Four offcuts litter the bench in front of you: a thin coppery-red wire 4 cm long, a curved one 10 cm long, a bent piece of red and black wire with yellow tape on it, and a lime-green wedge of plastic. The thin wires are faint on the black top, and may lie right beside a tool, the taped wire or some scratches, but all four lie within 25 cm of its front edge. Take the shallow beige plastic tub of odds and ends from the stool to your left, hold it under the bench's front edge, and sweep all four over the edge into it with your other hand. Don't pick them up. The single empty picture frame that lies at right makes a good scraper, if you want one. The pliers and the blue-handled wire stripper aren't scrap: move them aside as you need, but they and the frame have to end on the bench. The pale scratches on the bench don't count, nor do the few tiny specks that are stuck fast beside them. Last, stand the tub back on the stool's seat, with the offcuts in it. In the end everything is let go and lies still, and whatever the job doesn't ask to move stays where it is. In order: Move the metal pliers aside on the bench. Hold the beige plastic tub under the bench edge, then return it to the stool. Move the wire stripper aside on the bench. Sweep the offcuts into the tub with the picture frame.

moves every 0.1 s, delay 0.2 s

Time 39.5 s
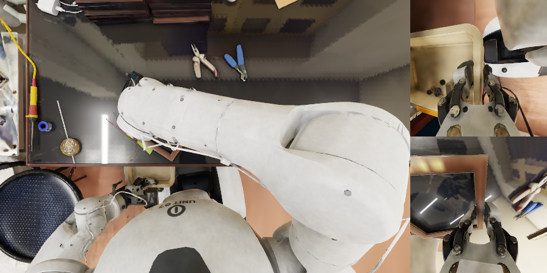C592 R486659275512597522552475582019e536550241 L459703202561576522504524403020e383617130

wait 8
R498502513500499499490 L491500499501501500490
R495503526500498499490 L482500499
R495501534501497499490 L484502498
R495498535502496499490e501517513 L494502498
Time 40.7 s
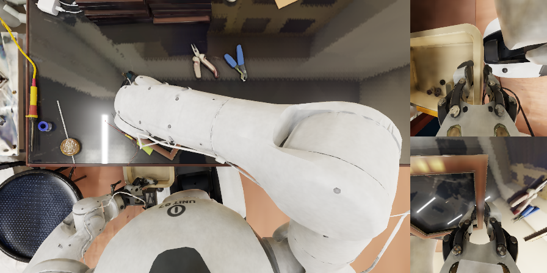C592 R484660278512597522549475584019e535552242 L458703202562576522504525403020e383616131

R492497534502494500490e502519514
R488499532500493501490
R485498531501493500490
R483498530502492500490
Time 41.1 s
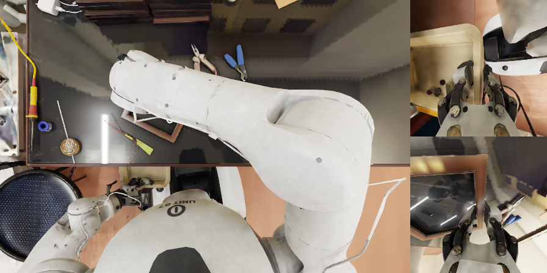C592 R481660292511596525541473587019e533558246 L455703202561576522503525403020e381613131

R479499526501492500490e490524509
R477499524501493500490e489528510
R470501513500492501490
R468501506500491500490
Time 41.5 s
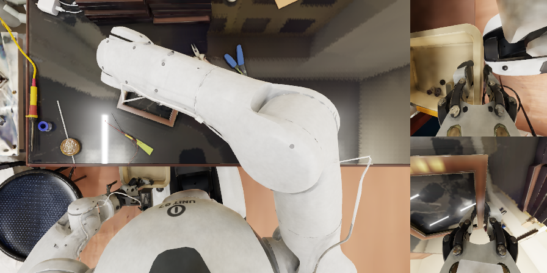C592 R473659303508596528529471591019e529565248 L455703202561576522503525403020e381613131

R471501493501491500490
R474501483501492500490e494509500
R478501475500491500490e500506502
R479503470498491501490
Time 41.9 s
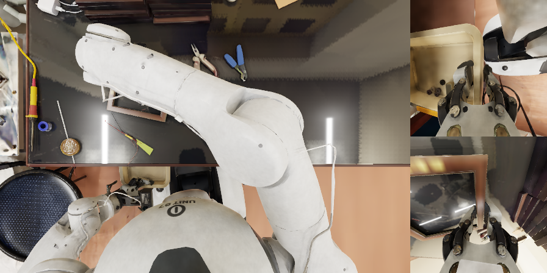C592 R461659304505595530517470594019e522572248 L455703201561576522503525403020e381613131

R490501483499495501490
R493500485500496500490
R494500483500496500490e505502503
R493500481500496500490e506504505
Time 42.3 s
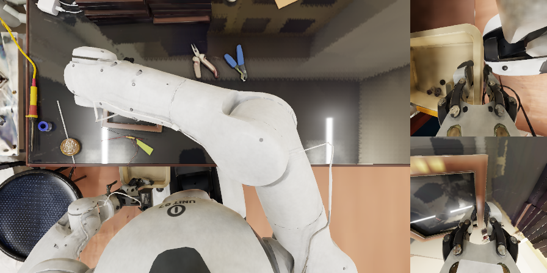C592 R455660294501596529507471596019e522573249 L455703201561576522503525403020e381613131

R497501488
R499500491499499500490
R500499492500499500490
R499499491
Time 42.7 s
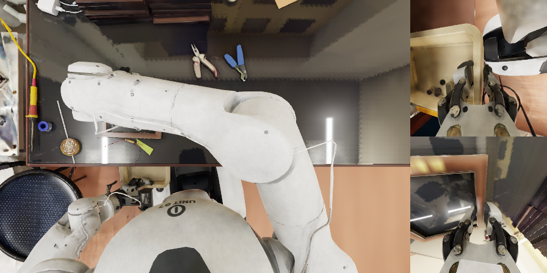C592 R452661288500596529502471596019e523574249 L455703201561576522503525403020e381613131

R499499494e504503504
R499499495500499500490e505505504
R499500493
R500500494
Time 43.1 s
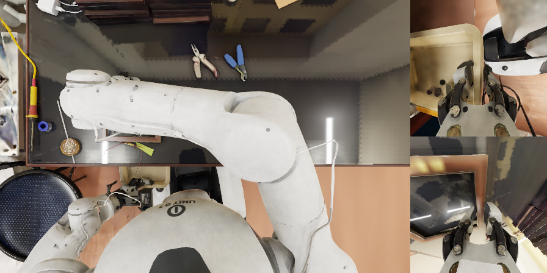C592 R451660285500596529501471596019e523574249 L455703201561576522503525403020e381613131

R500499495
R501499496500499500490
hold
R501499501
